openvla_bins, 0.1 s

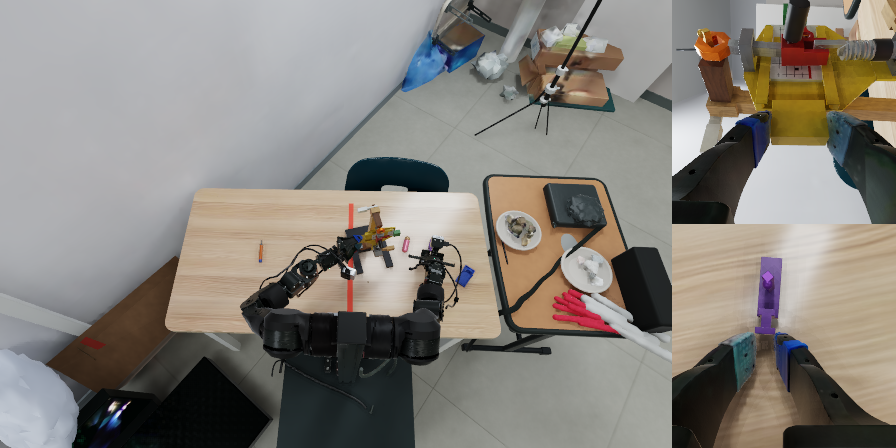R 362 110 1418, 16 -28 95, 97 21 -11, 11. L 81 54 1213, 85 -47 24, 2 48 87, 34. Camera 1328, 0 -46 -89

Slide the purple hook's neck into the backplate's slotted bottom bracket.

128 128 128 128 128 128 0 128 128 128 128 128 128 1
